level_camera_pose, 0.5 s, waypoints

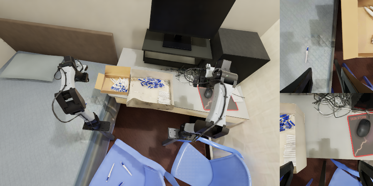R 416 641 428, 5 88 47, 99 1 -13, 98. L -415 772 539, 3 95 30, 100 0 -9, 44. Camera 1210, 2 87 48, 100 -2 0
R604660357505588547599501487098 L396693385503595530600500491044

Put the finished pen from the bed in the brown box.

L373739378514597522598489484044
